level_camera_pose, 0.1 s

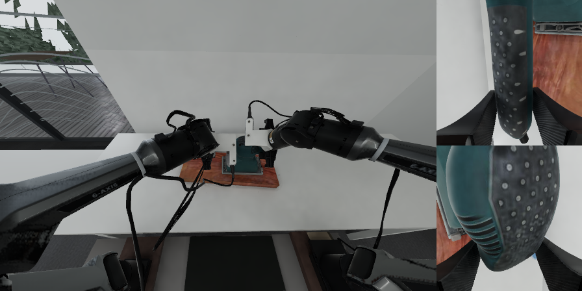R 177 347 322, 0 84 54, 5 -54 84, 61. L -34 338 316, 1 77 64, 4 64 -77, 37. Camera 526, 1 73 68, 100 -2 0
R544587331500584554505446584061 L492585329501577564504564423037

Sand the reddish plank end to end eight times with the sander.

R540586329494584554504446584024 L487583332494575566500566425000
